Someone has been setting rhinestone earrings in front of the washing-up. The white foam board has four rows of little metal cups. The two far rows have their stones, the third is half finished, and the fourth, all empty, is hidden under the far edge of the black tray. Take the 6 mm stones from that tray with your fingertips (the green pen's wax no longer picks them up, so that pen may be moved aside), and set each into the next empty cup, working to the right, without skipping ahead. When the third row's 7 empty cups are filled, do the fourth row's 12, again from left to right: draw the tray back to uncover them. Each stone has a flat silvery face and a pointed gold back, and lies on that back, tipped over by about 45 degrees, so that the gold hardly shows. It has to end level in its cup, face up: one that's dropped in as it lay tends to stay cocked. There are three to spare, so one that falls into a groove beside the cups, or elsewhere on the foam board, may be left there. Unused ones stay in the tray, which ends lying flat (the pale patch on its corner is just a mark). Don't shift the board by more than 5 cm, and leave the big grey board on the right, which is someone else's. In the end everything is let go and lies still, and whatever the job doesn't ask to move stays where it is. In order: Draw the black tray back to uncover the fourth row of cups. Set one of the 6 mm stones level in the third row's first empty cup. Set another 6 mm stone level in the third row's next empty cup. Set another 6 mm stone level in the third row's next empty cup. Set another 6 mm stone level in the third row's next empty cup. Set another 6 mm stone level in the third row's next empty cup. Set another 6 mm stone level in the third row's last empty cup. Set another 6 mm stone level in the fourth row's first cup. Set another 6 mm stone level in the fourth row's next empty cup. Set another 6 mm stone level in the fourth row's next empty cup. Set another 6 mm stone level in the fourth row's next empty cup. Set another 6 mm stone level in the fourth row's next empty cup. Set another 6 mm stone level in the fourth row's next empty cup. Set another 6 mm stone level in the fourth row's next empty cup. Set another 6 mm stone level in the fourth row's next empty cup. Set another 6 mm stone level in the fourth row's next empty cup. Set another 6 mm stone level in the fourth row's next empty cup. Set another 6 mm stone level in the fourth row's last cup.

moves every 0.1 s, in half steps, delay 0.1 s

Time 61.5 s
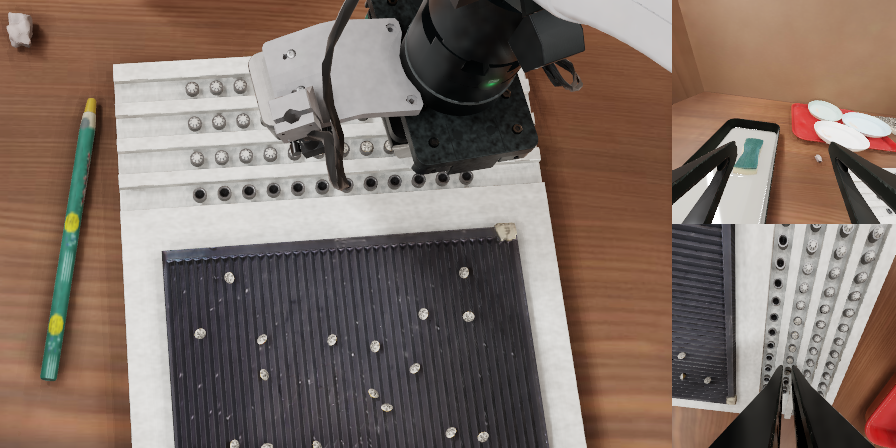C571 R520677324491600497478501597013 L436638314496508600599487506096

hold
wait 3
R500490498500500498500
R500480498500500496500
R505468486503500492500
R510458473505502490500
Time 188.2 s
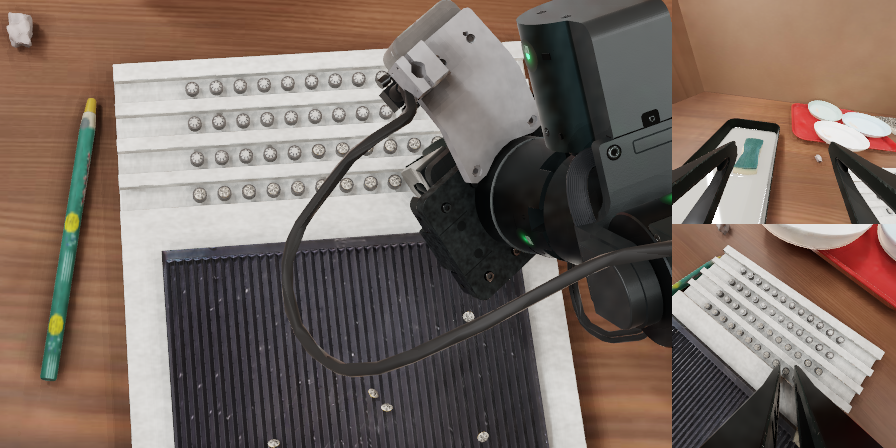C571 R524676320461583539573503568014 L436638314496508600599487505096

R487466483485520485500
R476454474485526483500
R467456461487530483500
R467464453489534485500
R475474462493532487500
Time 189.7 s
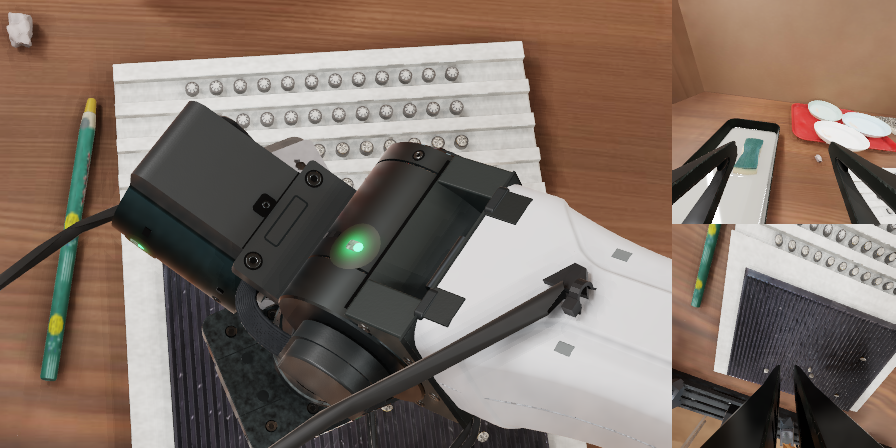C571 R508669289494600507592503538014 L436638314496508600599487505096

R484504473492516497500
R488504477494512498500
R490506479492512497500
R491508481492510495500
R491510481490510495500
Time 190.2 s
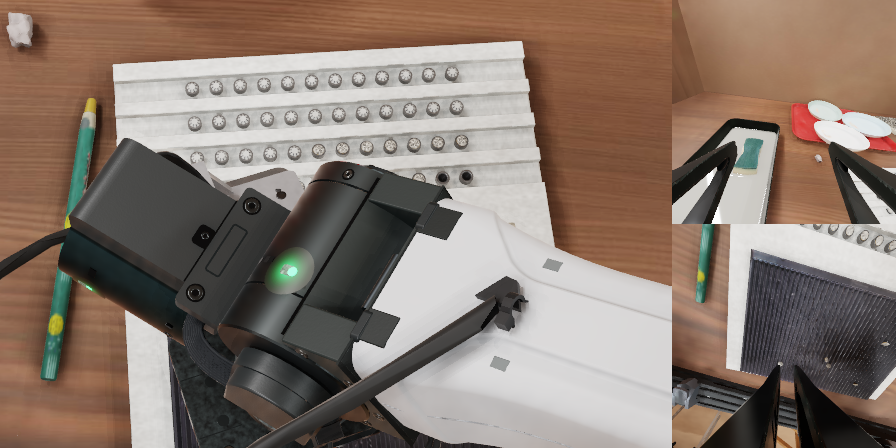C571 R505670284497600502595502531014 L436638314496508600599487505096

R489512481490510497500
R493510483492510497500
R495506486496506498500
R497502490
R498502494
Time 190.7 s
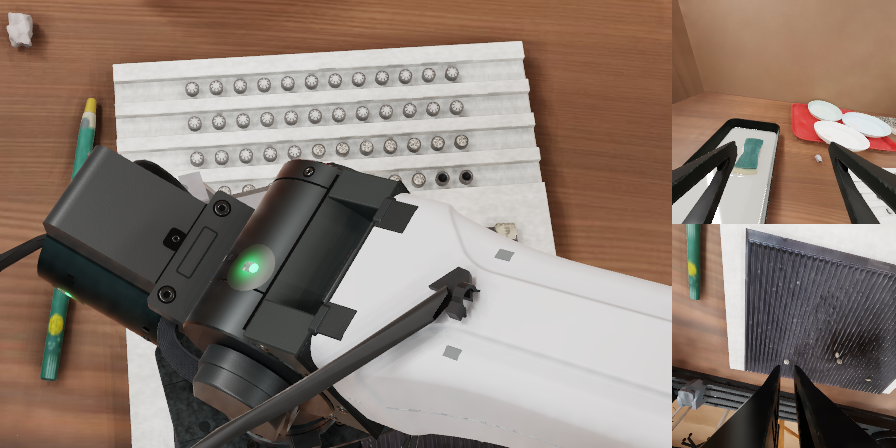C571 R504671282498600497596503526014 L436638314496508600599487505096

R500502494
R500502494
R500502496
hold
hold
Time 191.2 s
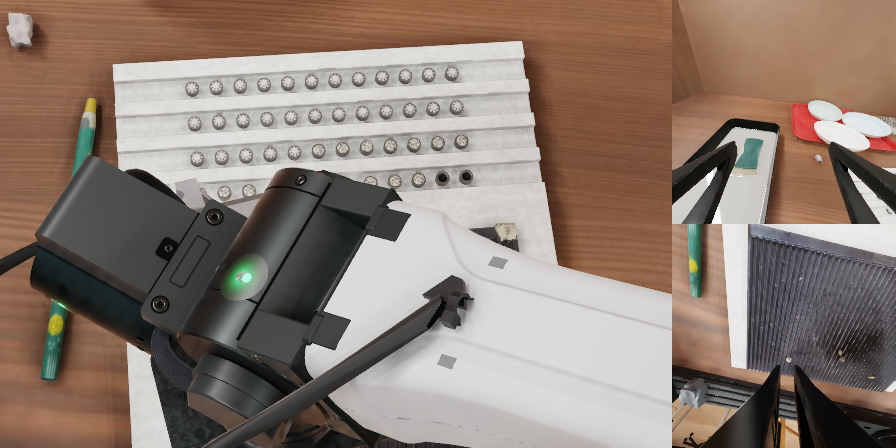C571 R503671281498600496597503526014 L436638314496508600599487505096

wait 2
R502508502
R502516502
R504520502
R506524502
R510526499
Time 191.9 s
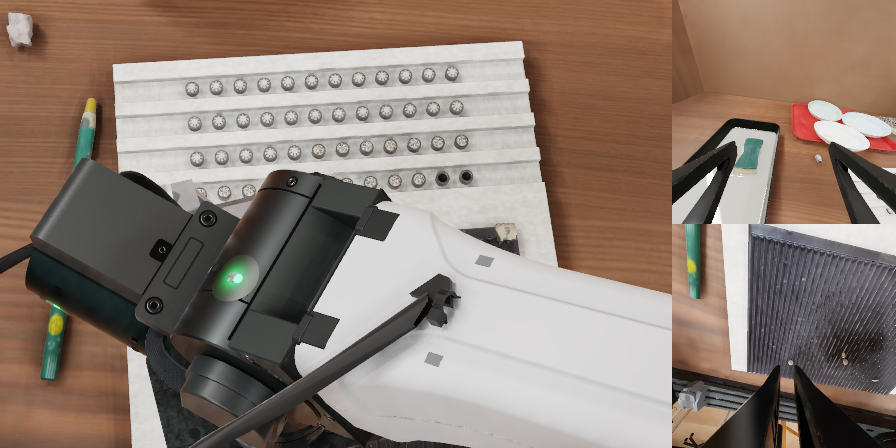C571 R503672282498600496597503525014 L436638314496508600599487505096

R514530497
R518528495
R518524495498500494500
R518518495
R516516497
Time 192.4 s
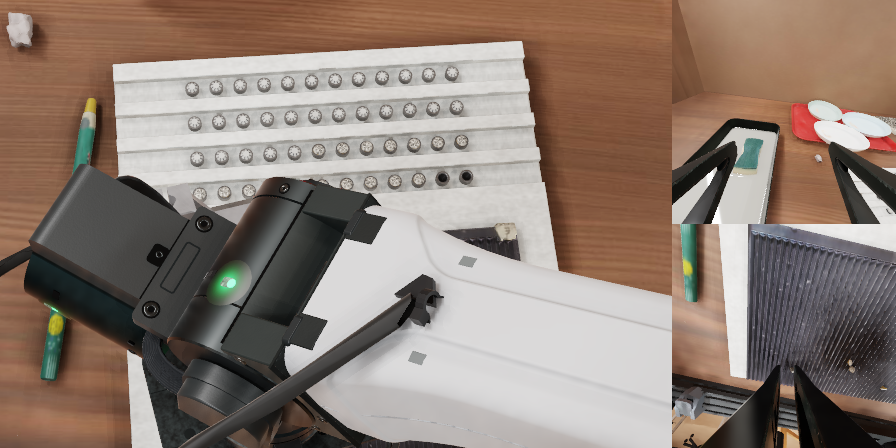C571 R502675282498600497597503525014 L436638314496508600599487505096

R516514497
R516514497
R514512497
R508508499
R504504500
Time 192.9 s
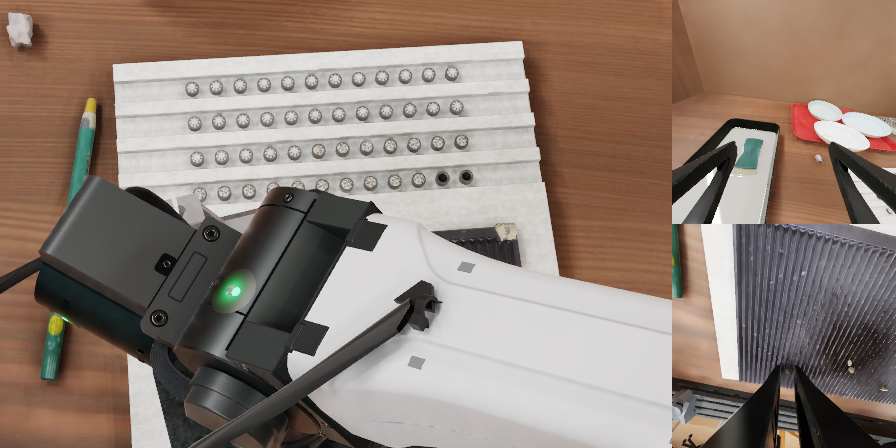C571 R504676281500600496597501525014 L436638314496508600599487505096

hold
hold
R500500500500500500491
R500500500500500500491
hold
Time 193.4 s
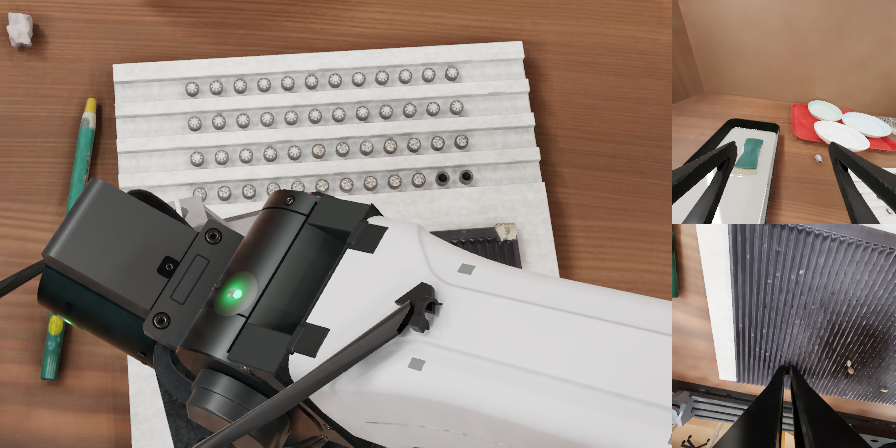C571 R504676281500600496597501525006 L436638314496508600599487505096

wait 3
R502488502506504502500
R504476506514508503500
R516464525524514506500
R525454546533520511500
R533456567537520511500
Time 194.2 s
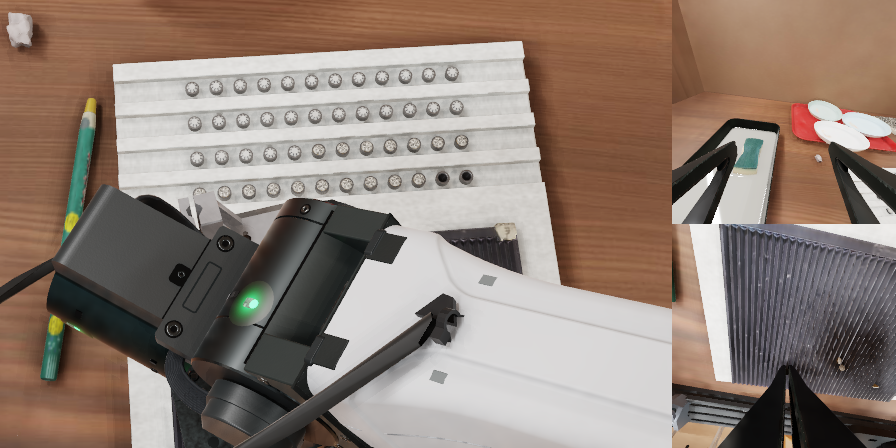C571 R506675283500600502597500523004 L436638314496508600599487505096

R542464579535522509500
R545474574530520504500
R545478572530516504500
R546480576530514504500
R545482570528510502500
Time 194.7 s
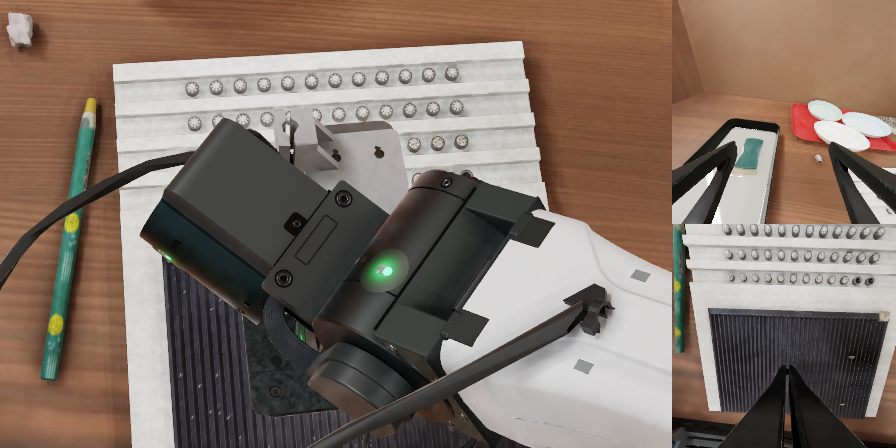C571 R513671296496597522600502509004 L436638314496508600599487505096

R547484570528510500500
R547486572530510500500
R545486566526510500500
R544492557524508498500
R536496551522508498500
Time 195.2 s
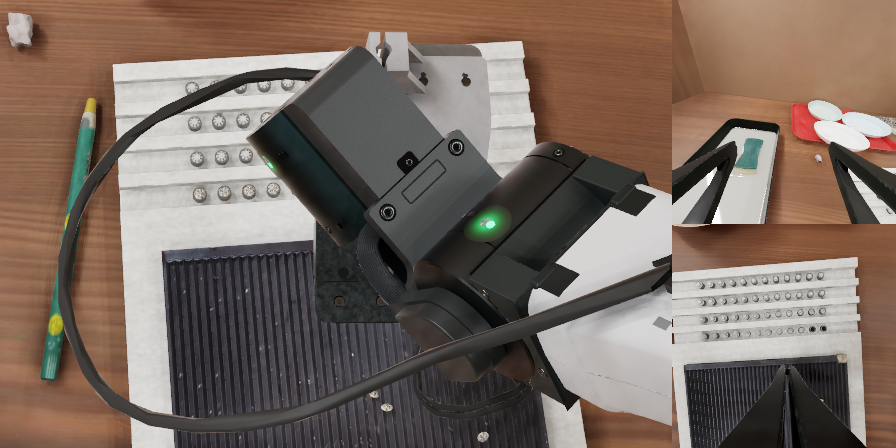C571 R521672310497592539600503500004 L436638314496508600599487505096

R533496543520506498500
R529498536516506497500
R526498530512504497500
R520498524508504497500
R517504515508504497500
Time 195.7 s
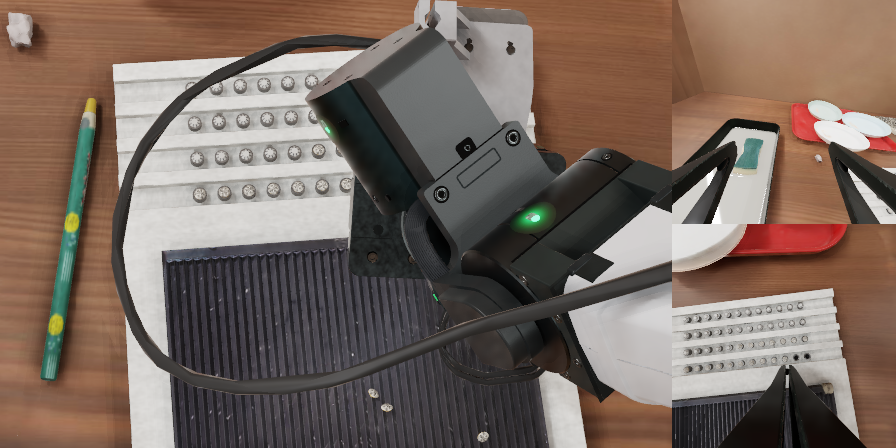C571 R526672318498587549600504496004 L436638314496508600599487505096

R513510511508504497500
R514516507508506495500
R514516507508506495500
R512514507510508497500
R510508505506506496500
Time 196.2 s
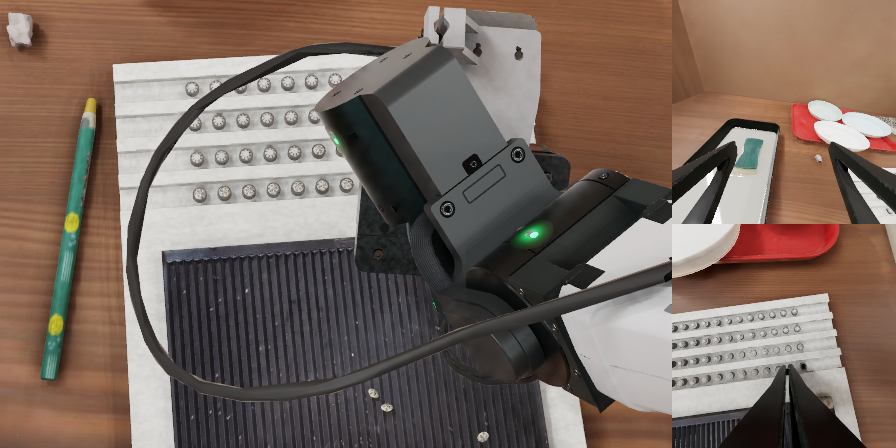C571 R528675320500584554600503494004 L436638314496508600599487505096

R508502501504504498500
hold
R500496502
R500496502
R500496502
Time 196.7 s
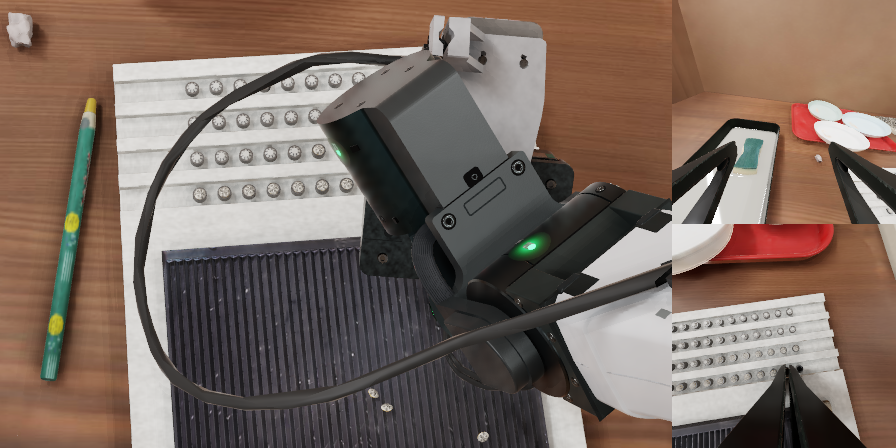C571 R529676320502583556600502493004 L436638314496508600599487505096

R500496500
R498496500
R498496500
R498496500
R498496502
R498496502
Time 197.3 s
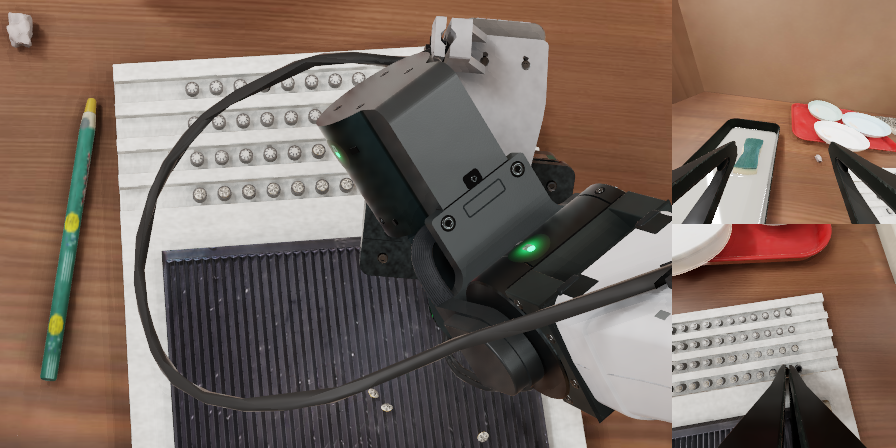C571 R529676320503583556600502492004 L436638314496508600599487505096

R498496502
R498496502
R498496502
R498496502
R498496502
R498496502
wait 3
R500498500500500500510
R500498500500500500510
R500498500500500500506
hold
hold
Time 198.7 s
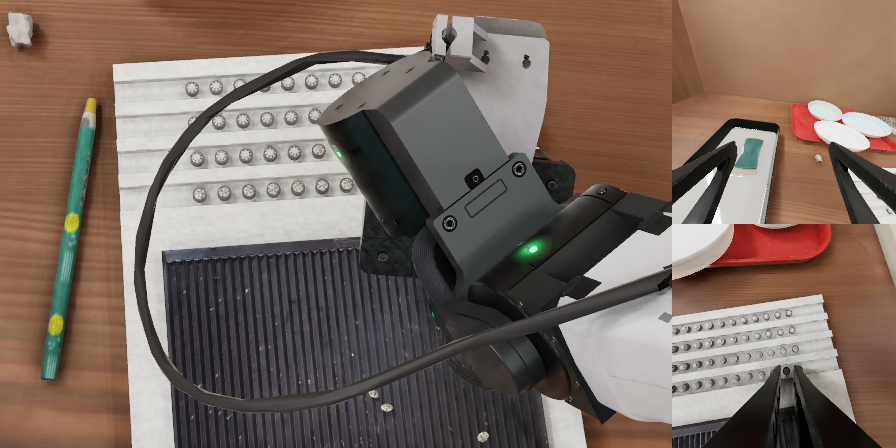C571 R529676320502583556600502492014 L436638314496508600599487505096

hold
R500488498502500500500
R500478498504502500500
R501466482508502501500
R503464466510504501500
R506472444512506501500
R515492429510508499500
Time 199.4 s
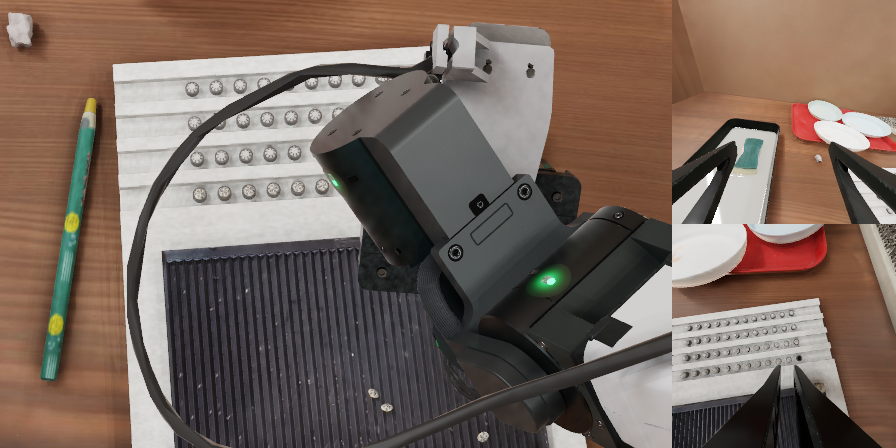C571 R527670316501580560600504494014 L436638314496508600599487505096

R521504437508508497500
R520506449508510499500
R519508457506512498500
R519510461506510498500
R518510469506510498500
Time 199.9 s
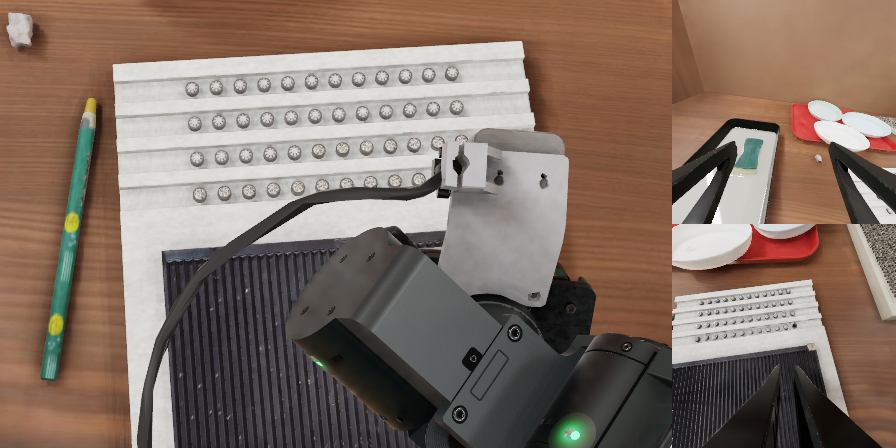C571 R528669303501577563600503494014 L436638314496508600599487505096

R518510475504510498500
R518510479504508498500
R515510485502508498500
R517512487502506496500
R515516487504506496500
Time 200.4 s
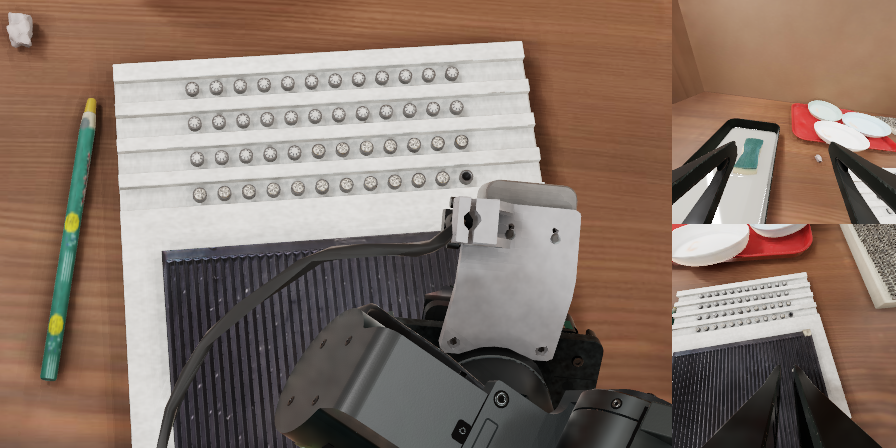C571 R529669299502576565600505492014 L436638314496508600599487505096

R517520485504504494500
R517520487504504494500
R517514493502506496500
R514512497502504496500
R512510499
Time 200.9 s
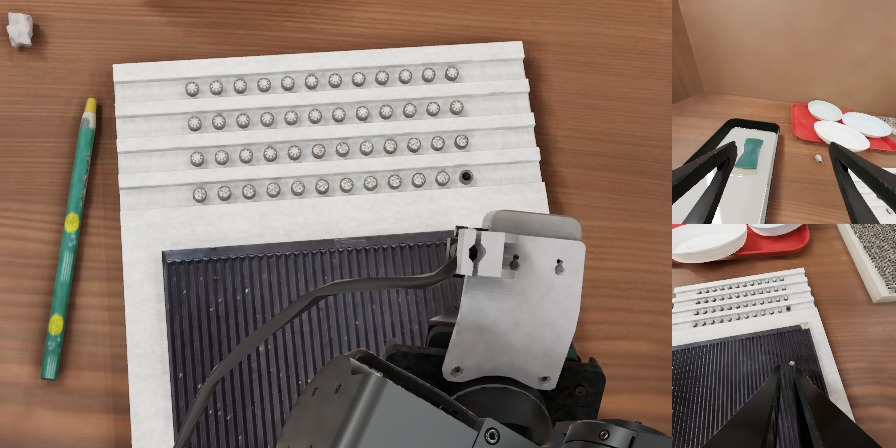C571 R530670297503574567599505491014 L436638314496508600599487505096

R512510499
R510510499
R510510499
R508508499
R506506500
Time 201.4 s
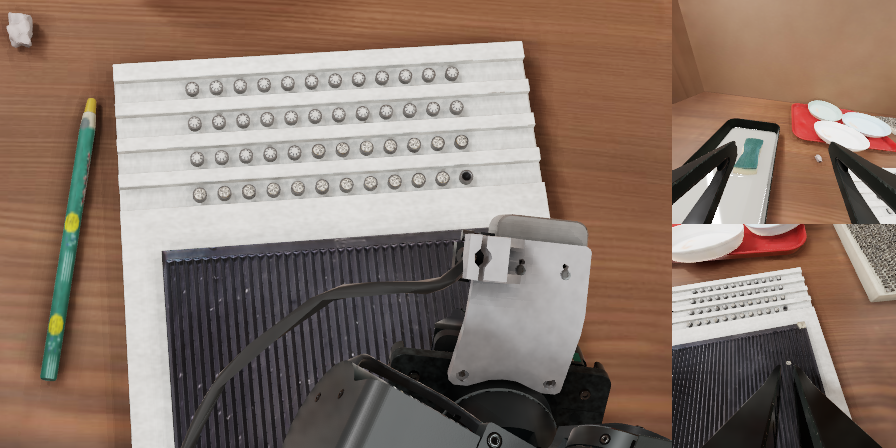C571 R531671296504574567599504490014 L436638314496508600599487505096

R502504500
hold
hold
hold
hold
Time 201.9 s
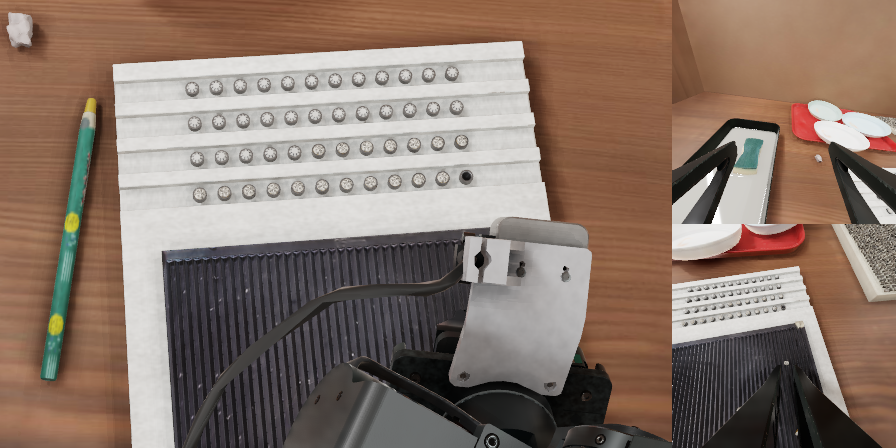C571 R531671296505574567599503490014 L436638314496508600599487505096

R500506506
R501510510
R505514510
R509516511496500496500
R507518511494500496500
R507518511494498496500
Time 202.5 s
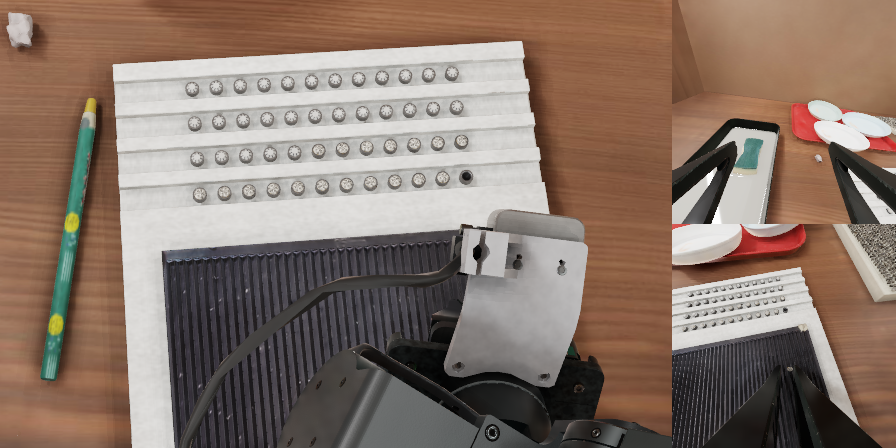C571 R530673298504573568599505489014 L436638314496508600599487505096

R506516506494496496500
R506512502494496496500
R504510500494496496500
R502508498494496498500
R502508498494496498500
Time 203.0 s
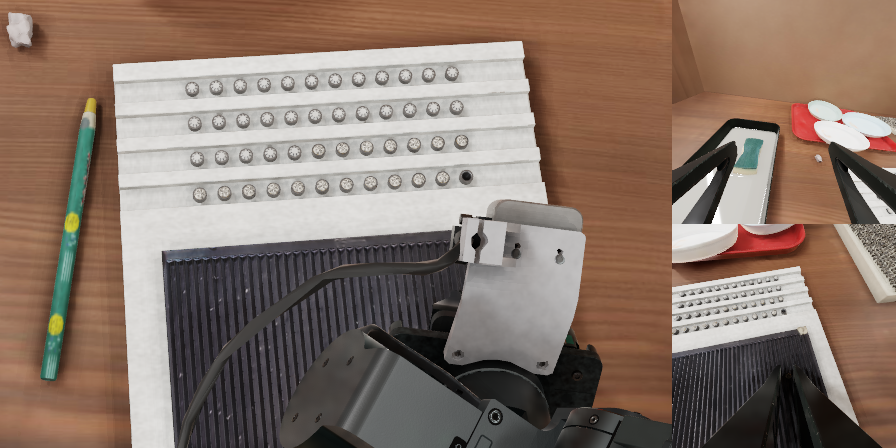C571 R531674300505573568599504489014 L436638314496508600599487505096

R502506498
R502506498
R500504498
hold
hold
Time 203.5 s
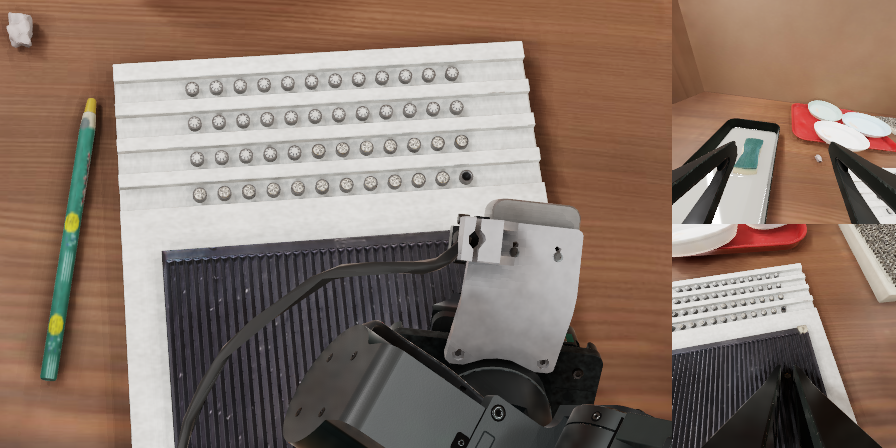C571 R531675300505574567599503490014 L436638314496508600599487505096

hold
R500502500500500500491
R500502500500500500491
hold
hold
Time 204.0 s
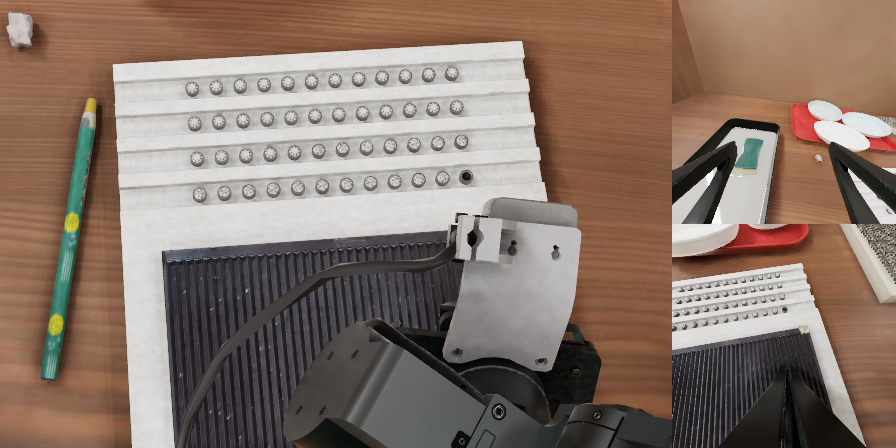C571 R531675300504574567599503490004 L436638314496508600599487505096

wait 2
R502494500490500499506
R502484500484500501500
R497470512472498504500
R486458525465496509500
R474454554465494515500
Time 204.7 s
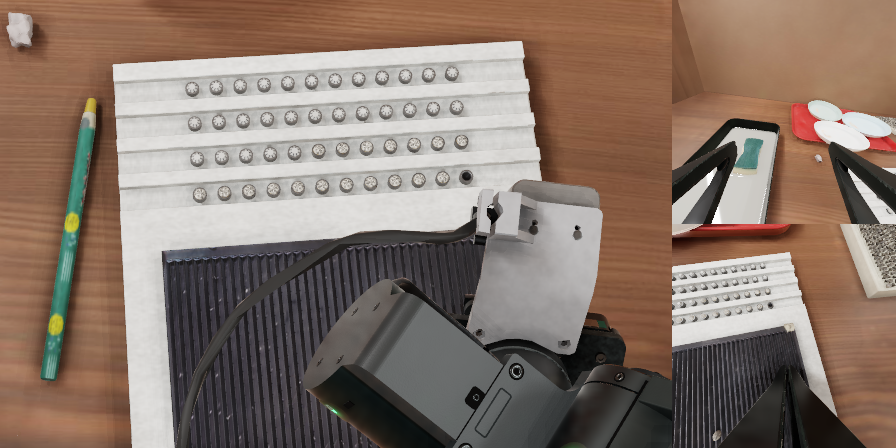C571 R536675300510582557599497486004 L436638314496508600599487505096

R464456574465490517500
R468472580463486513500
R470484574465484511500
R470486558477484512500
R472494550481486513500
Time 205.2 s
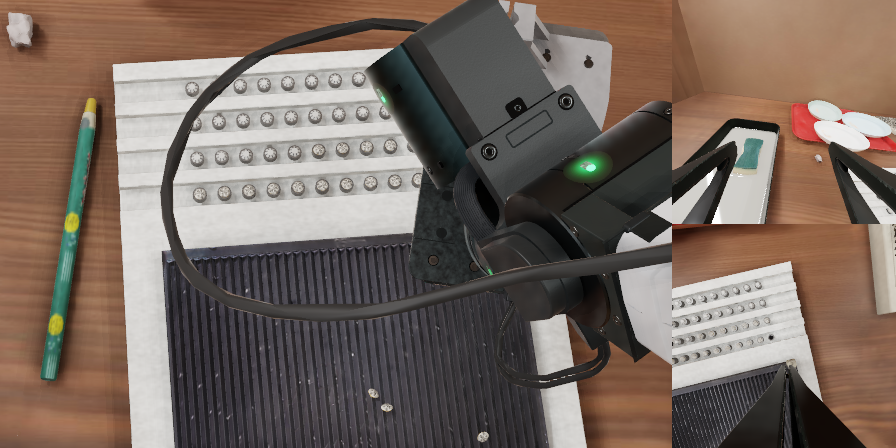C571 R535672312507594532599498485004 L436638314496508600599487505096

R477498542485490511500
R479500543487492509500
R479496537489492507500
R481492537493494508500
R481488533498496506500
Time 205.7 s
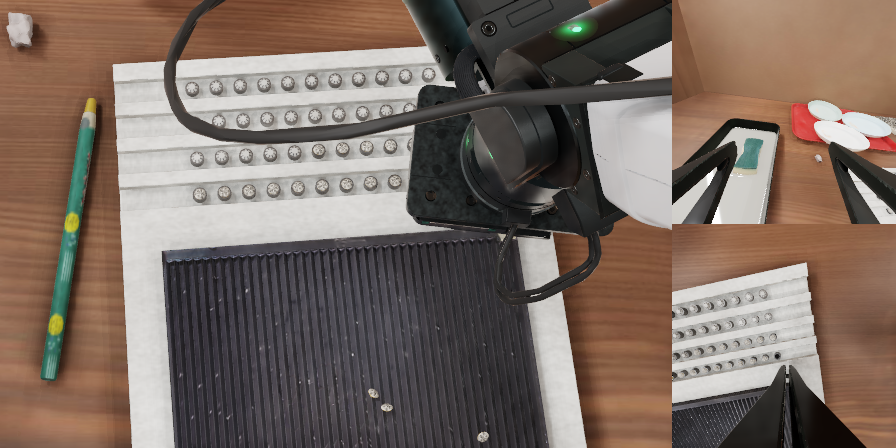C571 R534675317503598519599500488004 L436638314496508600599487505096

R484490527498496506500
R484494523496496506500
R486498523494498506500
R484498521492498505500
R484496521
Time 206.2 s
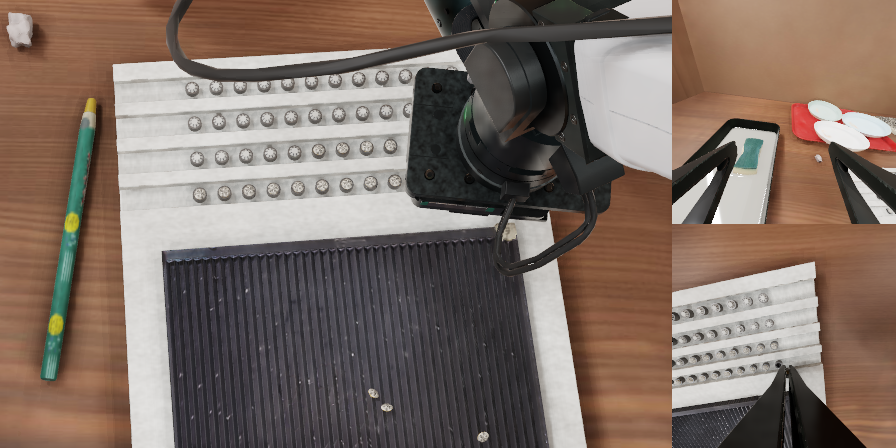C571 R534677319501599511599500489004 L436638314496508600599487505096

R484494521
R487494519
R487494519
R487494519
R487494519
R487494519
R487494519
R487480519
R487466519
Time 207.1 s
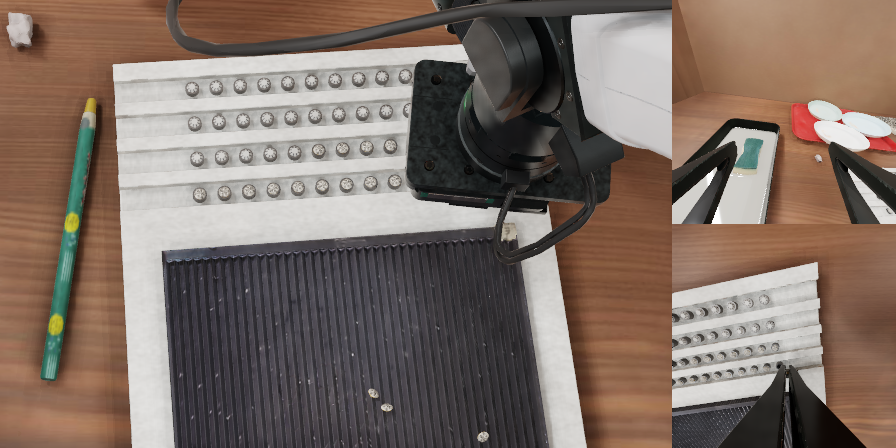C571 R534677319501600509599500489004 L436638314496508600599487505096

R486466521506500502500
R484470525508500505500
R486474523508500505500
R486474523508500505500
R486476521508500505500
